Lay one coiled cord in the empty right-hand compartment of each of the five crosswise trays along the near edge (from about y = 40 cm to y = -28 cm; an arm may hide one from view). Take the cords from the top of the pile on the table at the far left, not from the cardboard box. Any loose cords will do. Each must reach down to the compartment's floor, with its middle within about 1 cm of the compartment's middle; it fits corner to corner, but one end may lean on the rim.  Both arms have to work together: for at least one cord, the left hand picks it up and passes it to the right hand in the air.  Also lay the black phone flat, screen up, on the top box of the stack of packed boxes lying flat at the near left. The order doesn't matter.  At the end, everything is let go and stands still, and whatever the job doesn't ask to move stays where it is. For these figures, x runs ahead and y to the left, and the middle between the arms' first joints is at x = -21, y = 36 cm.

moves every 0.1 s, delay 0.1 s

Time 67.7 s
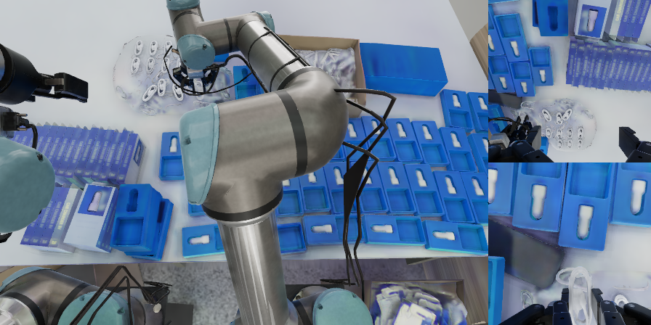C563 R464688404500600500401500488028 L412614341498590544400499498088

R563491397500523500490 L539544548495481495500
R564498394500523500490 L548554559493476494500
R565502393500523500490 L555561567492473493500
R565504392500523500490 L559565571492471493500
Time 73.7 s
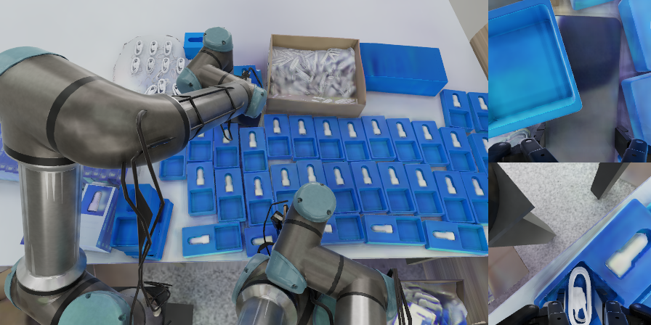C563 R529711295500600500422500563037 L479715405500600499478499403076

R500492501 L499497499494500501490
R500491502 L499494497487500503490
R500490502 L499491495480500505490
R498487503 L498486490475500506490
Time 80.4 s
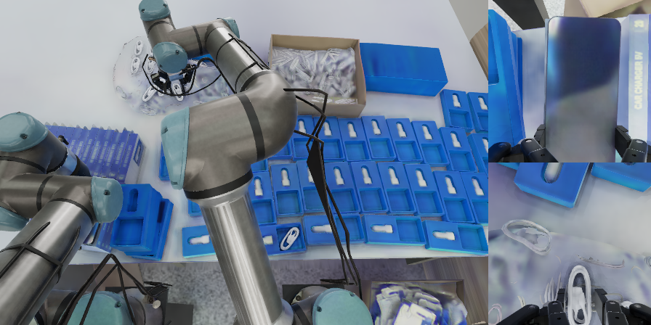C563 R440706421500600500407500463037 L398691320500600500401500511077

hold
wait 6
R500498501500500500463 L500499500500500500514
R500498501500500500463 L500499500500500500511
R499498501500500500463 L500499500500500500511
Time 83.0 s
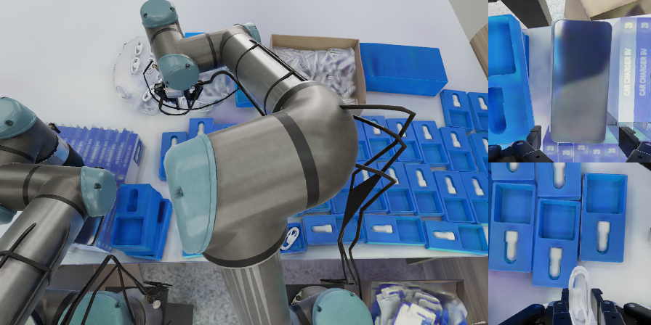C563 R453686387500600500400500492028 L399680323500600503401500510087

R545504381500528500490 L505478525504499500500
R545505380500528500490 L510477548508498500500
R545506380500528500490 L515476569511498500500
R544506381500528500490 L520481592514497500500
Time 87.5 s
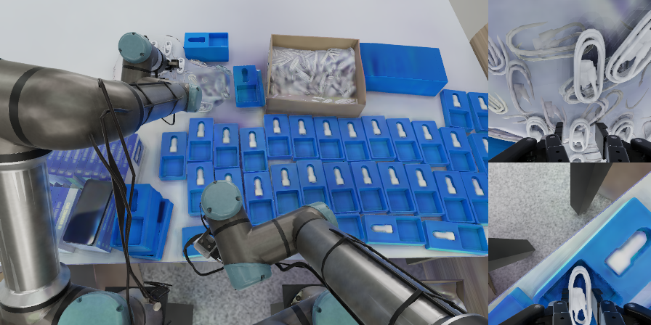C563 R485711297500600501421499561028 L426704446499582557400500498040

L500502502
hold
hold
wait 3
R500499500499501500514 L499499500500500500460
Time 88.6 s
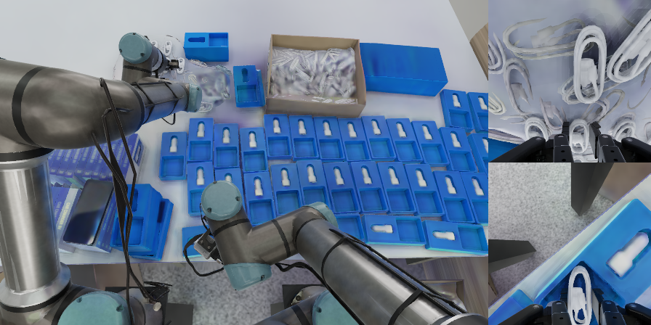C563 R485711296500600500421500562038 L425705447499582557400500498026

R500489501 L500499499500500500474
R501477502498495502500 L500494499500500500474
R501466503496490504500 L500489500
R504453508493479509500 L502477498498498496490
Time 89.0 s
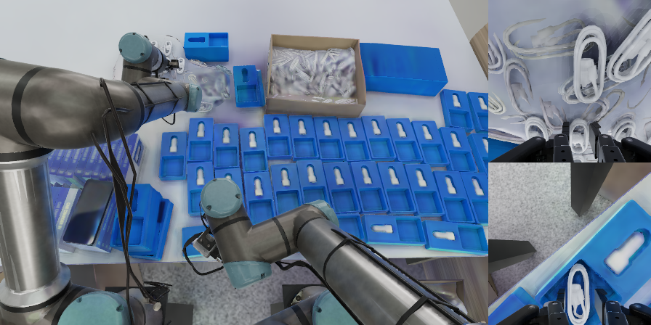C563 R486708297499600499420500561037 L425704447499582557400500498026

R506442513490470514500 L504467496497496492490
R511437521490461520500 L510455488492490482490
R515434528490456526500 L517448480488486474490
R520436536493453531500 L527446467482480466490
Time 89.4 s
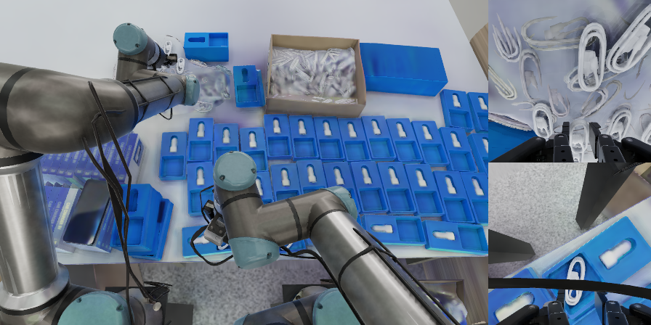C563 R487696300491599490410496543037 L427698445503584554400507495026

R523439543497452536500 L534446457477476460490
R527444550503453540500 L540448450472472457490
R530448556508454543500 L544450445469470456490
R532450561515456546500 L546451443465468458490
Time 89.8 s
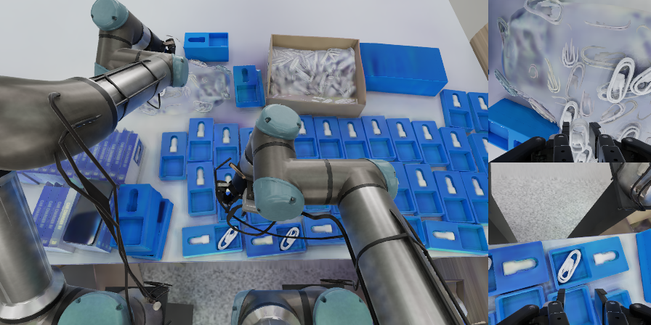C563 R492681310468592477405468503037 L435684434524589539412537469026

R534451565521458548500 L547451442463468460490
R536453568528462548500 L548453441460469462490
R538455571534465549500 L550455440457469464490
R539459573541470547500 L556459437455473466490
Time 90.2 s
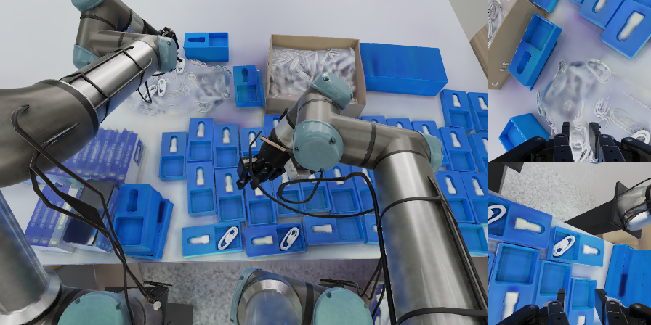C563 R499670323445580476426440470037 L447673420546586520439547436026

R540463574547474545500 L561462435453475467490
R541469576552480541500 L568466431453482467490
R542473576556485538500 L574469427454488467490
R542477575560490532500 L580471423458495466490
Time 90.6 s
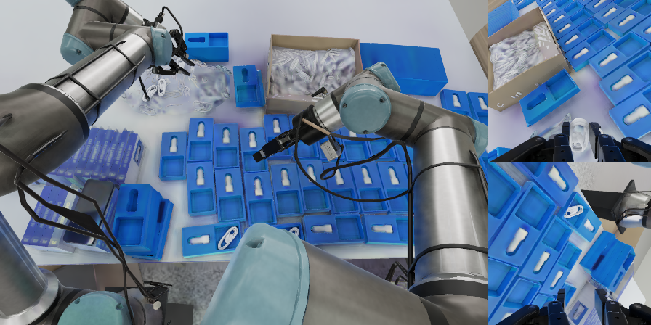C563 R508662340423562488459436435037 L461664404567574499465530411026

R541480574561495527500 L583472421461499466490
R532485568560499521500 L584475424466502467490
R523489563557503516500 L584479428470503469490
R508495552548504511500 L576487440477503475490
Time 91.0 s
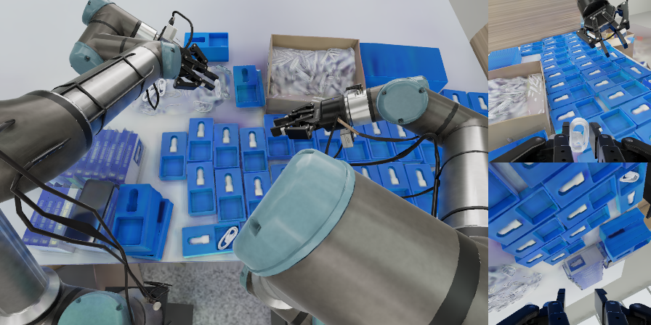C563 R516657357411543512473469409037 L481658385585549479471510405026

R495501542539505508500 L569493450482502480490
R487505530527504505500 L554498465489502487490
R483507520517503503500 L541502476493501492490
R485506512509501502500 L527504485496501496490
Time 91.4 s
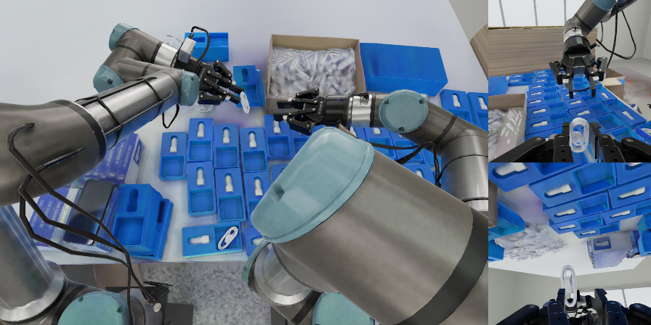C563 R516657367409532527470496405037 L497656374591532472470501404026

R489505506505500501500 L516504491498501498490
R493503503 L509504495
R496503501 L504503498
R498502500 L502503499
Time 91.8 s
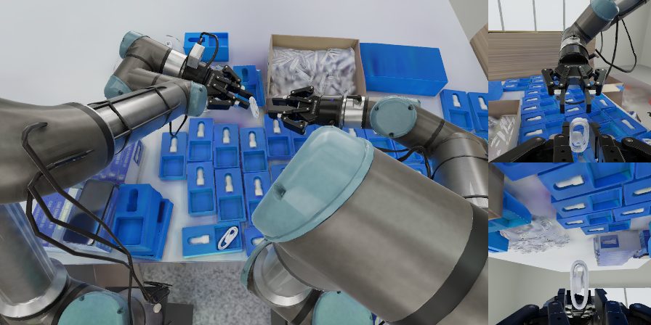C563 R513657369409530528470500405037 L500657372591530471470500405026

R498502499 L501502499
R499502499 L501502499
hold
hold
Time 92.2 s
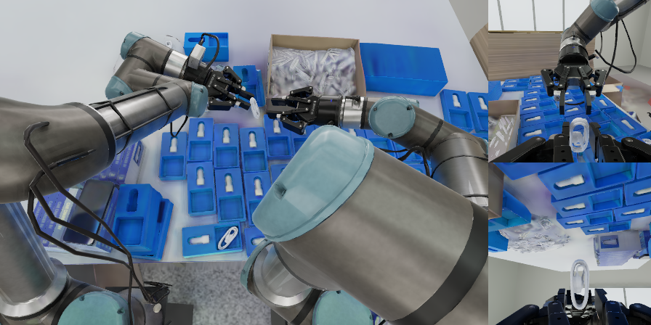C563 R513658369409530528470500404037 L501657372591530471470500405026

hold
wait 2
R498501500499500500505
R495502501499500500505
R489505502499501500505
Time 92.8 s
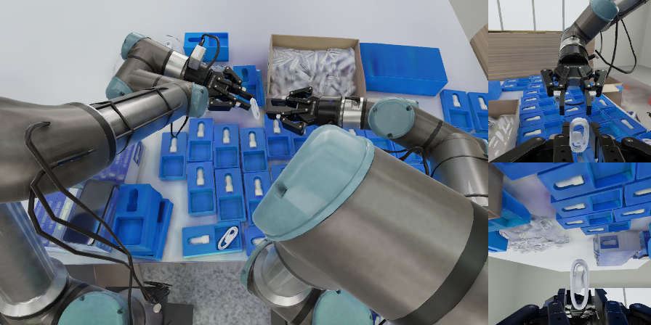C563 R513658369409530528471500404037 L501657372591530471470500405026

R484507503500501500505
R480508505
R477509506
R477508506
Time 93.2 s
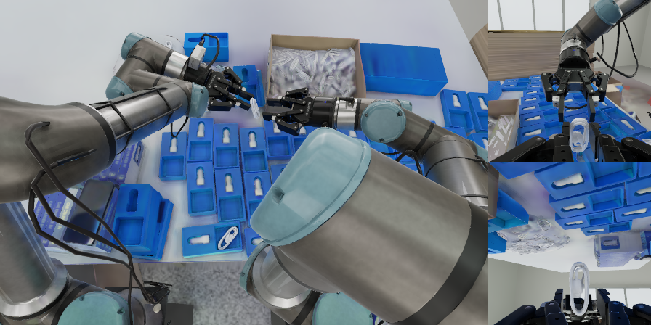C563 R510660369409530529470500405042 L501657372591530471470500405026

R477508506
R481506505
R485504504
R490502503
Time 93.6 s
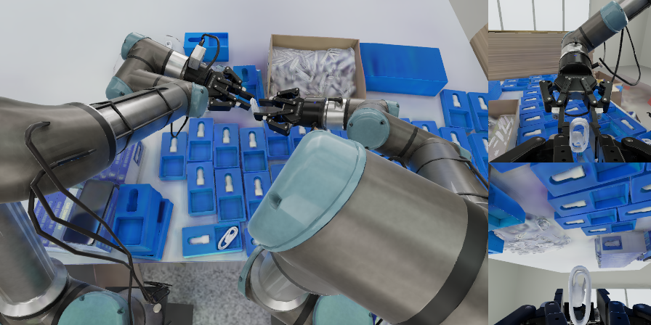C563 R504662371409530529470500405042 L501657372591530471470500405026

R494501502
R497500501
hold
hold
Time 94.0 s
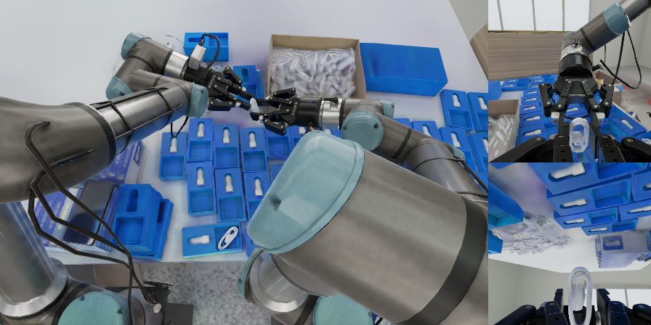C563 R502662371409530529470500405042 L501657372591530471470500405026

hold
hold
R500500501500500500460
R499500501500500500460
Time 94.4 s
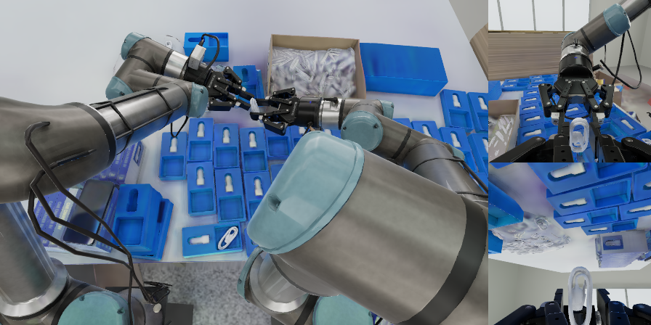C563 R502662371409530529470500405042 L501657372591530471470500405026

R500501501500500500460
R500500500
R500500500500500500471
R500500500500500500471
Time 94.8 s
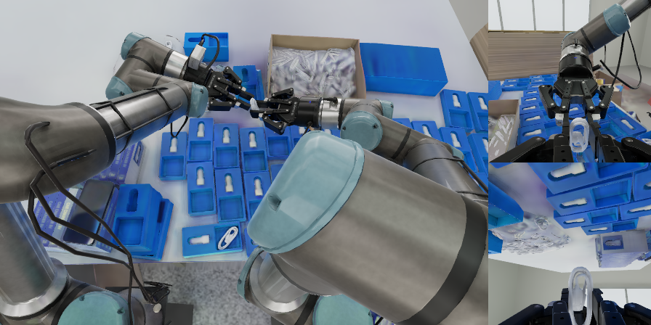C563 R502662371409530529470500405029 L501657372591530471470500405026

R500500500500500500471
L500500501500500500514
L499499501500500500514
L499499501500500500515
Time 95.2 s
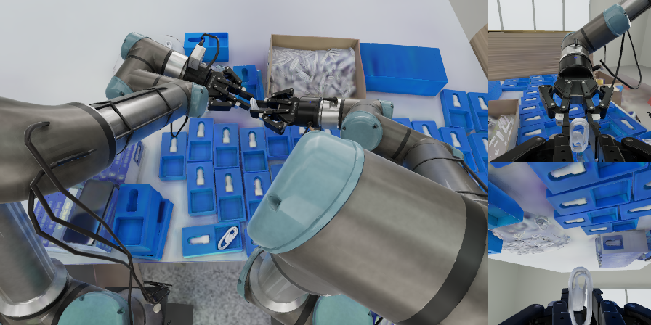C563 R502662371409530529470500405029 L501657372591530471470500405026

L499500501500500500515
R504499499 L495499502500500500510
R507498498 L491497503
R518496493494501498490 L478496507502499502500
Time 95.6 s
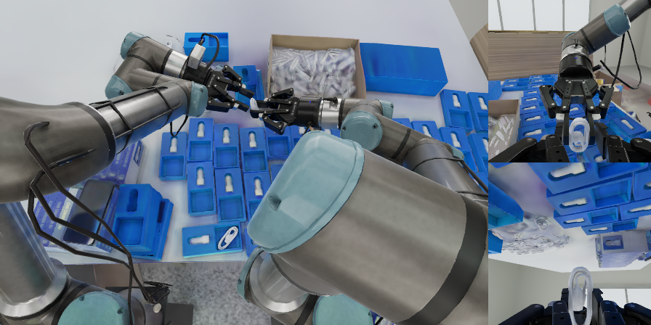C563 R502662371409530529470500405029 L500657372591530471470500405040

R528493488490503496490 L466496511505498505500
R542495475479508492490 L447502518510496510500
R553497464470512488490 L432507523515494515500
R563502449460519484490 L418518529521492520500
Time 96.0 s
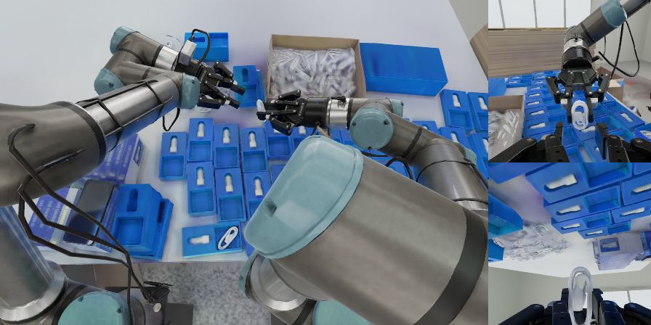C563 R508661368411535528467493406029 L493656375590534474471502404040

R569507437454524482490 L408527534527491524500
R572513428451530480490 L405532536534494526500
R573516424450535479490 L404536535539498527500
R571522424452539478490 L411534532544505526500
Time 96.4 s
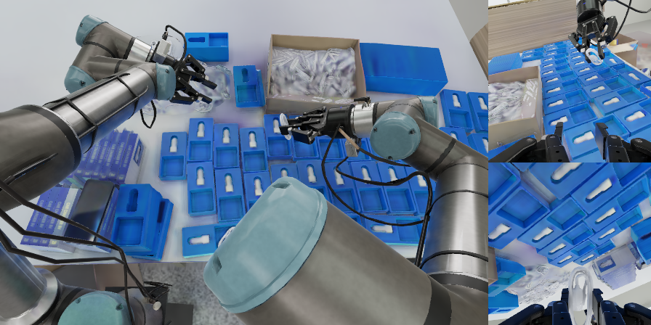C563 R524663355422557526449467420029 L473662383583554489475518405040

R570527425454543478490 L417531528548512526500
R567533428457546478490 L426528523549519525500
R565537431460549477490 L433525520550525525500
R562540434463551477490 L438523517548529525500
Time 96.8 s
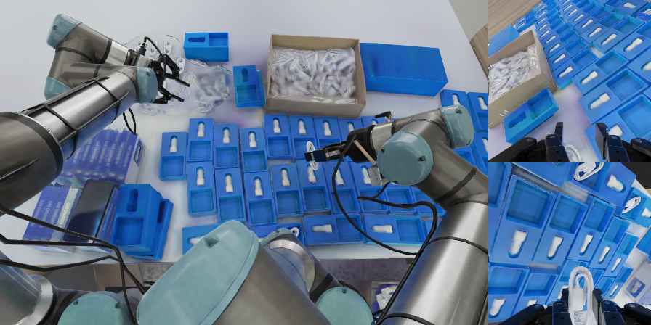C563 R542670335446581521418455465029 L451670391568572510458549424040

R561542435466553476490 L441522516547531526500
R558542438469555476490 L443522515545533528500
R557542440472556476490 L443522514544533530500
R552544445476555476490 L443521514542534532500
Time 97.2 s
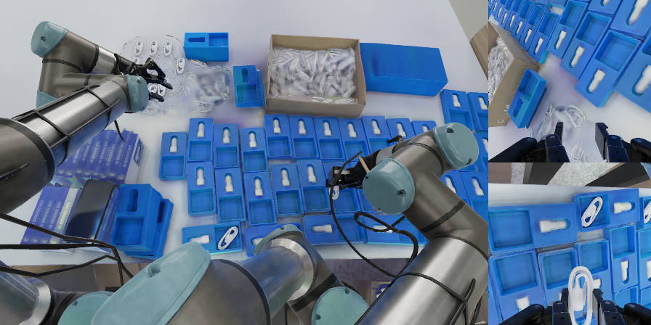C563 R555679321468594515406467510029 L438675394558579522434561456040

R547546450479553477490 L443521514540534534500
R539547458483545480490 L443521514537535537500
R532547465487537483490 L443521514535535538500
R523540474492525488490 L447525516532533538500
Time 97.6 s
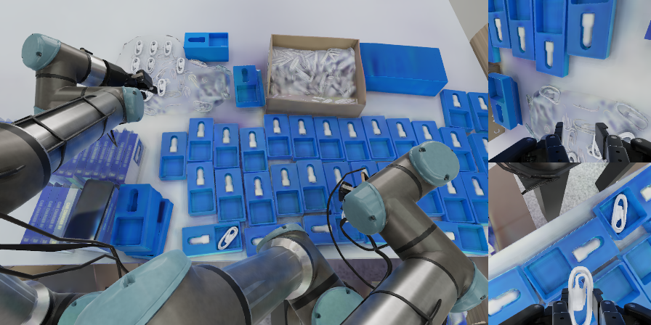C563 R566690309491599505416490553029 L425680398543583536412547498040

R517534481495516492490 L451528517529532537500
R510523488497509496490 L463531519523526532500
R506514493498505498490 L473533520519521527500
R503508496 L484530517512514519500
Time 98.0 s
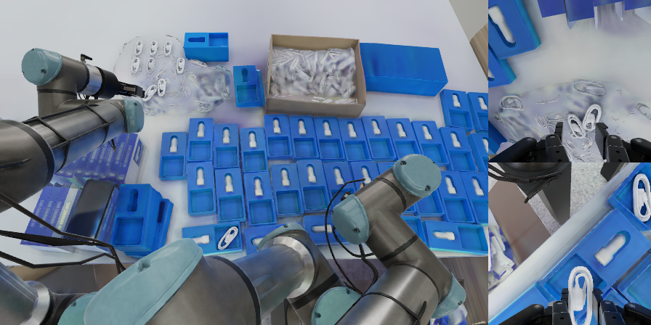C563 R571698304500600501426499567029 L413686402529583547406516530040

R501504498 L493527515508509512500
R501502499 L498519510504505507500
L500513506502503503500
L500508503
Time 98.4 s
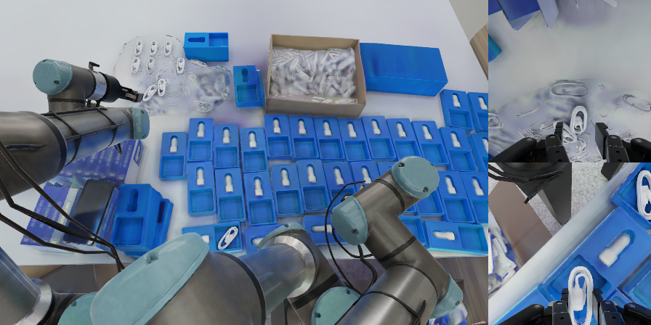C563 R572700303500600500427500568029 L410692406523582552408501540040

L501505502
L500503501
L501502500
hold
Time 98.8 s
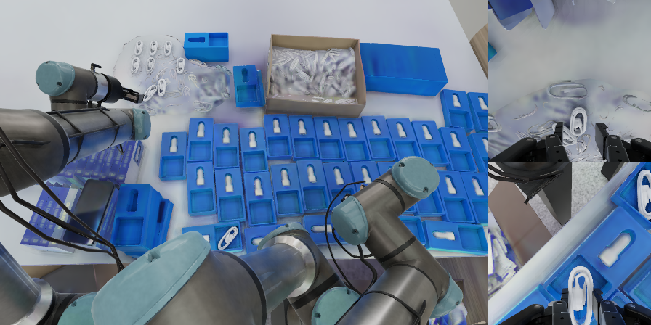C563 R572700303500600500427500568029 L410693407524582552409500541040

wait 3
R499503500 L500503501
R499505500501499500490 L500504503
R498511500501498500490 L501509507500501500500
R498517500501497500490 L502512511
R499522500 L503515514
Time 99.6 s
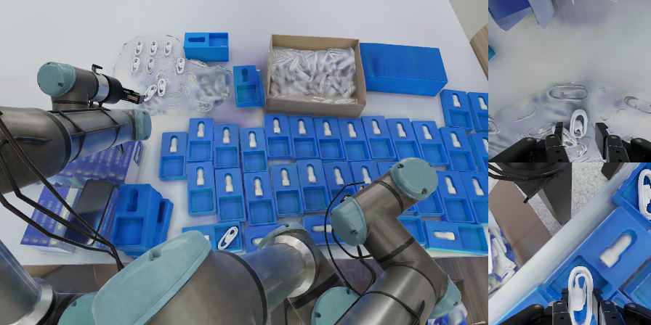C563 R572701303500600500426500568029 L410694407524582552409500541040

R499526500 L504518516500502500500
R499526500 L505520516
R499525500 L506521516
R499520500 L506520515
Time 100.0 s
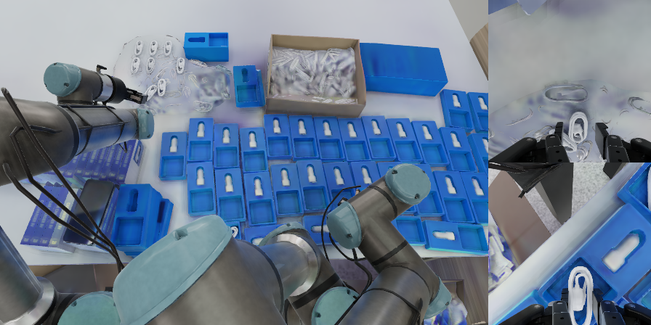C563 R571707303500600500425500566029 L411699411524582552409500542040

R500515500 L506518513
R500510500 L504514511
R500506500 L503510508
R500503500 L502506506
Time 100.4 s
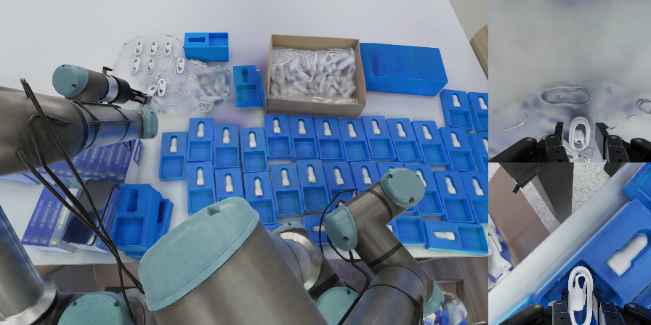C563 R571711303500600500425500566029 L413703414525582551410501543040

L501504504
L501502502
L500500502
hold
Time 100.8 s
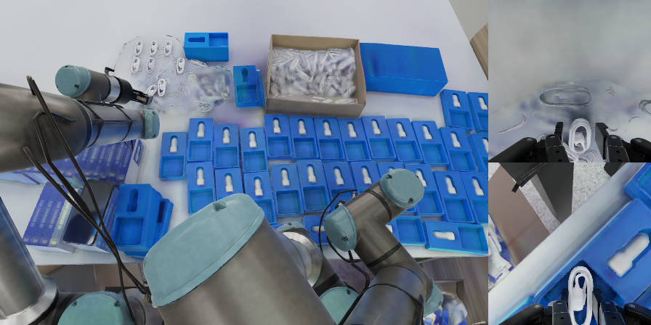C563 R571711303500600500425500566029 L413705414525582551410501543040

hold
hold
hold
hold
R500500500500499500514 L500500499500500500460
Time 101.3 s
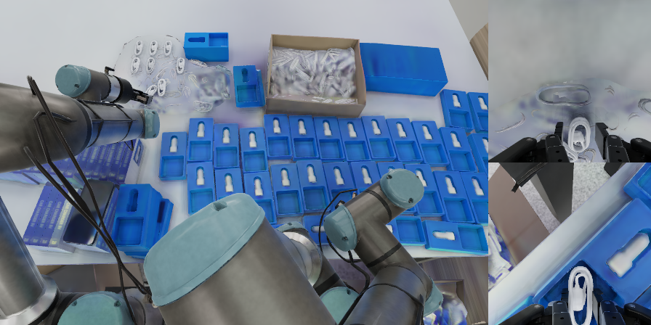C563 R571711303500600500425500566029 L413704415525582552410500543040

R500499500500499500508 L500499499500500500460
R500499500500500500508 L500499499500500500460
R500499500500500500508
R500495500500500500506 L500499499500500500475
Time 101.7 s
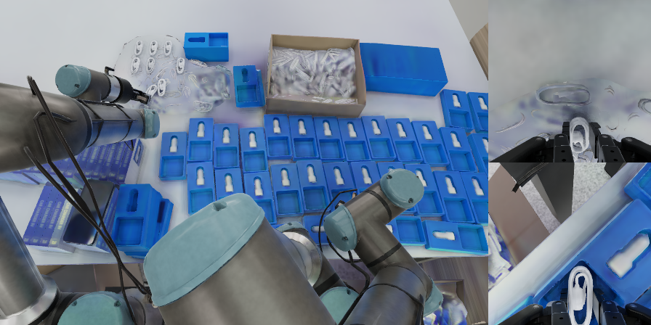C563 R571711303500600500425500566038 L413704415525582552410500543024

R500491500 L500499500500500500476
R500482502501496502500 L500494500500500500477
R499474503502493503500 L500490500500500500478
R497465506504486507500 L501479500498497496483
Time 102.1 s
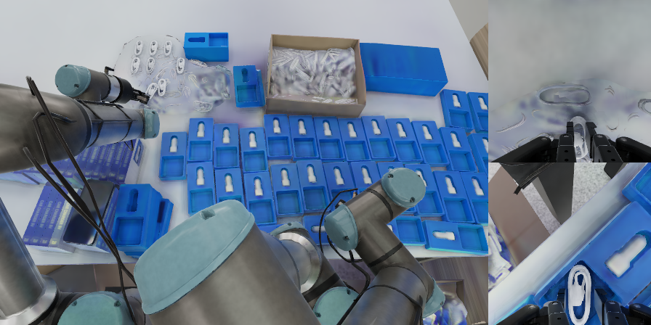C563 R571709303499600501424499565036 L413704415525582551410500543012

R494457508505481509500 L502469500495494493488
R490451512508473513500 L508460497489487484494
R487446516510468516500 L513454493484481477500
R482444521513463518500 L523453487478475470500
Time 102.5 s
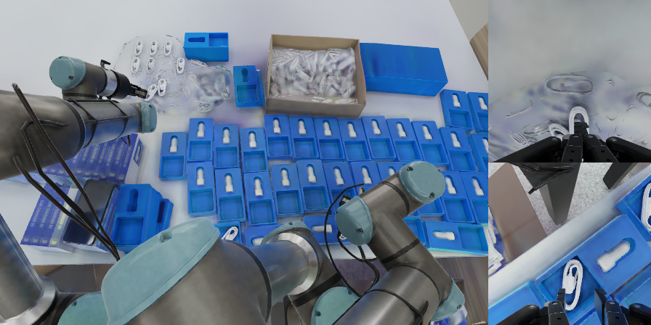C563 R569698305490599504414489550036 L414697414528583548407510536000

R478444526516460520500 L531454482473470465500
R473446532519458520500 L538456478468467463500
R470449537521457521500 L543457475465465463500
R466453542523458521500 L545458474462464464500
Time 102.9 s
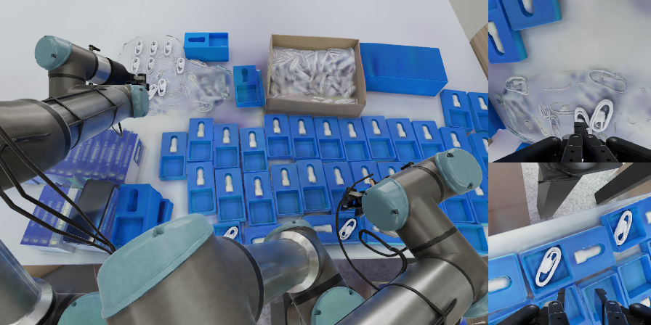C563 R565687311474596510406472521036 L421687410540583539408538512000

R464455545525458521500 L546459473459464465500
R461457548527460520500 L548459473457464467500
R459458550529461520500 L548460473455465469500
R458460552531463520500 L550460473453466471500
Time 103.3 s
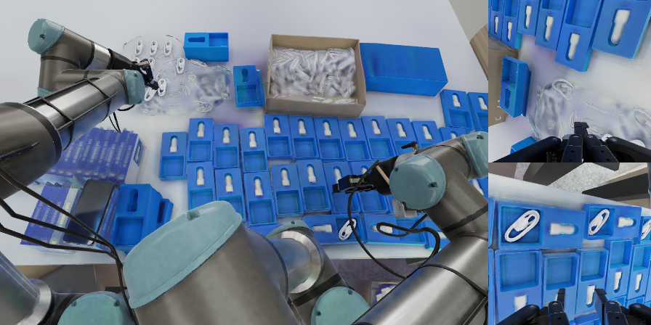C563 R555675323450585516414455476036 L433677403556579524429561463000

R457461554533464520500 L551461472451467473500
R455464557535466519500 L557464471449470475500
R453466559537468519500 L563467469448472476500
R451470562540471519500 L573470467449479477500
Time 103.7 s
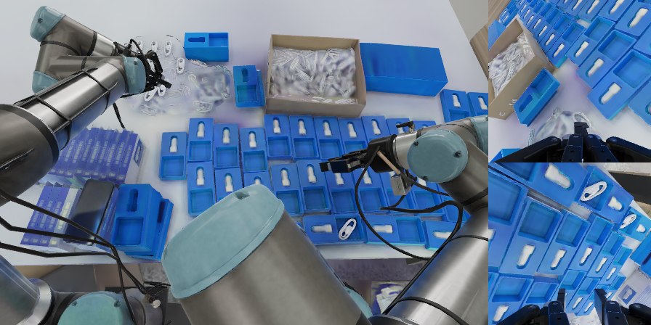C563 R544666336432570520435454440036 L446668395569572509457550424000

R449473565542473518500 L581472464450484476500
R447477565542477517500 L591472461455493476500
R445481565542480516500 L597473459459499475500
R445486559538484514500 L600477459465504475500
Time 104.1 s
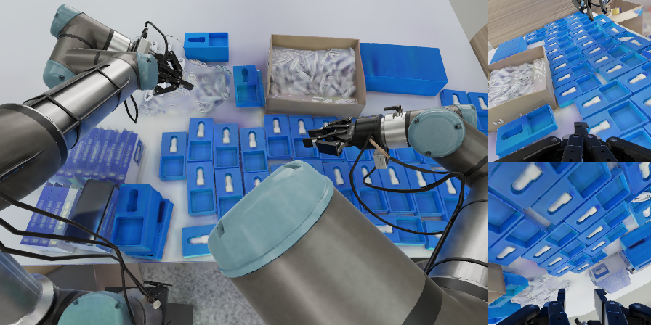C563 R534660349419553524454469417036 L463662388580560493474525407000

R446490554534487513500 L601480459470507476500
R450495544528491510500 L592488464477507480500
R454499536522493508500 L582495468482506484500
R463502526515496505500 L563500476488504489500
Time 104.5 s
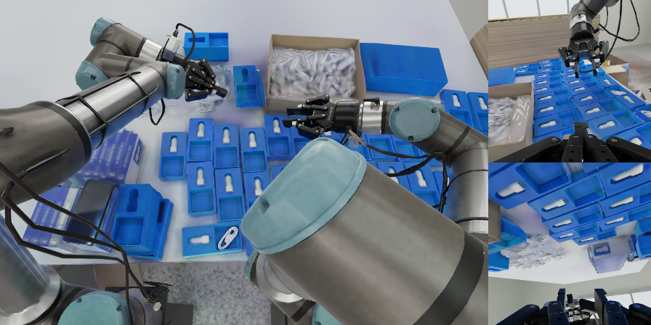C563 R521657362411536528467491406036 L487657378589539477473505404000

R471504518510497503500 L547504483493502493500
R480504511505499502500 L530504489496501496500
R487504506 L517504494
R493503503 L509503497
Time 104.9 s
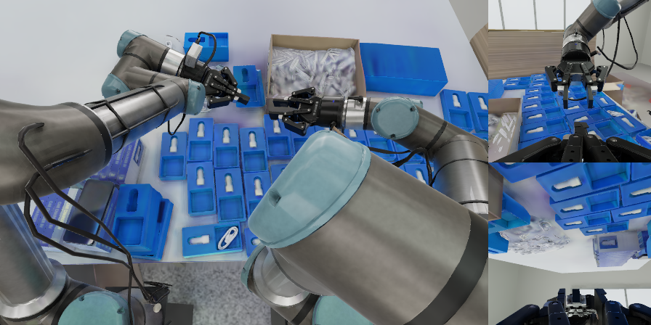C563 R513657368409531529470500405036 L500657373591531472470500404000

R496502501 L504502499
R498502500 L502502500
R498501500
R499501500
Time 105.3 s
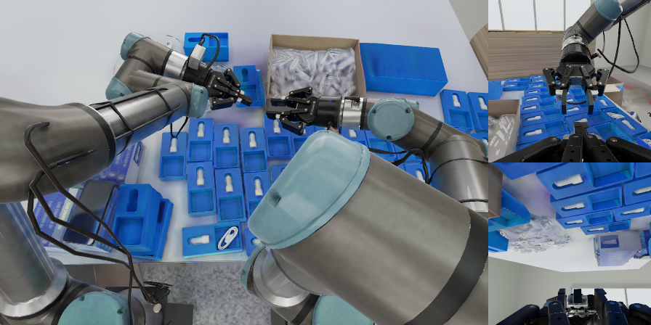C563 R513657368409530529470500405036 L501657372591530472470500405000

hold
hold
hold
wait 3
L494497502500500500540
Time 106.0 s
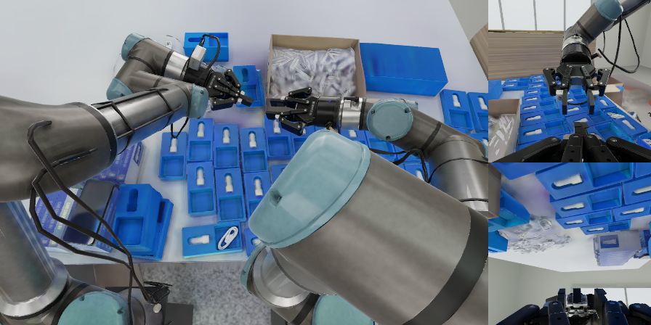C563 R512658368409530529470500405036 L501658372591530472470500405000

L489496504500500500540
L473495509503499503540
L458495514506498505540
L438502522511496511525
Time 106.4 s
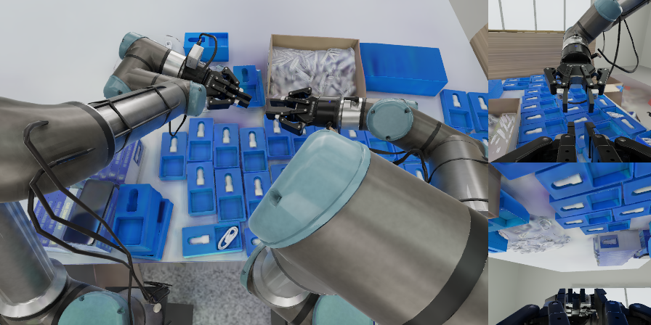C563 R512658368409530529470499405036 L498657373591531472470500404023

L422509528516494515509
L410519534522492521500
L402527538527491525500
L403531538534494526500
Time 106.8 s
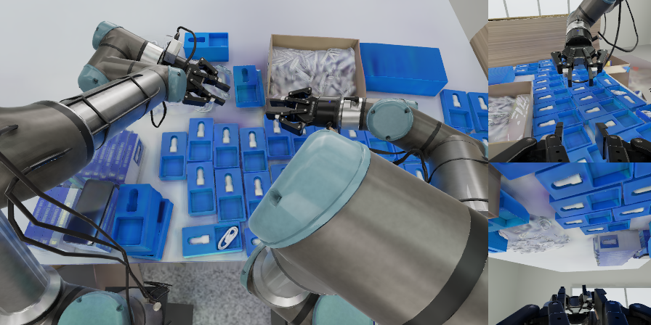C563 R512658368409530529470500405036 L479660381587546482475510404040

L405533537539498526500
L414531532543505525500
L422528528547512524500
L430524523549519524500
